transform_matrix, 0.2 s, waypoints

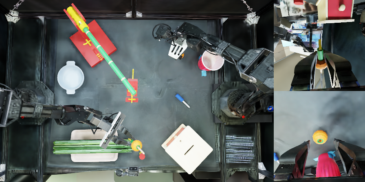R 246 -219 49, -9 -13 -99, 87 -50 -1, 55. L -156 2 180, -50 -85 -18, 86 -51 1, 11. Camera -6 4 1005, 6 -2 -100, 0 -100 2
right matrix: 0.488 0.868 -0.089 0.246 0.858 -0.496 -0.129 -0.219 -0.156 -0.013 -0.988 0.049; gripper: 0.055
left matrix: 0.099 0.860 -0.501 -0.156 0.154 -0.511 -0.846 0.002 -0.983 0.006 -0.183 0.180; gripper: 0.011

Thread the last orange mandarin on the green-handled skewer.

right matrix: 0.489 0.868 -0.086 0.241 0.856 -0.497 -0.141 -0.224 -0.165 -0.004 -0.986 0.033; gripper: 0.056
left matrix: 0.097 0.860 -0.501 -0.156 0.154 -0.510 -0.846 0.002 -0.983 0.005 -0.182 0.180; gripper: 0.000
